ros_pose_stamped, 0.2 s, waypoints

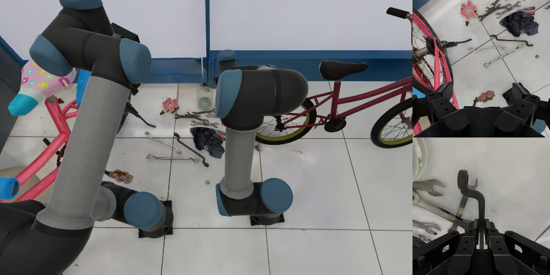R 485 -158 40, -34 -8 -94, 22 -97 0, 8. L 333 233 470, 1 0 -100, -64 -76 -1, 85. Camera -178 18 1054, 46 -3 -89, -10 -99 -2
right_pose: {position: {x: 0.4851, y: -0.1583, z: 0.0401}, orientation: {x: 0.977, y: 0.111, z: -0.178, w: 0.020}}
right_gripper: {position: 0.0083}
left_pose: {position: {x: 0.3325, y: 0.2332, z: 0.4699}, orientation: {x: -0.939, y: 0.343, z: -0.006, w: 0.004}}
left_gripper: {position: 0.0850}

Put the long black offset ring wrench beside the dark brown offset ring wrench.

right_pose: {position: {x: 0.4370, y: -0.1127, z: 0.0903}, orientation: {x: 0.969, y: 0.175, z: -0.171, w: 0.032}}
right_gripper: {position: 0.0003}
left_pose: {position: {x: 0.3324, y: 0.2332, z: 0.4692}, orientation: {x: -0.939, y: 0.343, z: -0.006, w: 0.004}}
